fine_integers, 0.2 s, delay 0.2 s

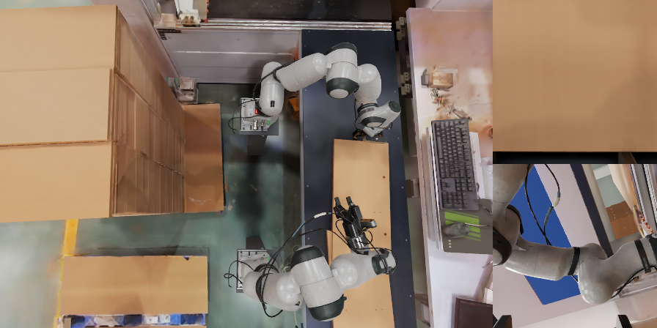R 326 -56 320, -33 94 11, -36 -2 -93, 75. L 573 303 7, -4 -23 -97, -100 6 2, 84. Camera -114 -91 1513, 0 15 -99, 100 2 0
32649,-5597,31993,-14847,112,5598,7513,57284,30295,672,20198,-21492,2076,8442

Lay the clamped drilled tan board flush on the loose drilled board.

29984,-2343,37654,-13322,-112,6767,7047,57397,27046,-584,20365,-21398,2286,8384
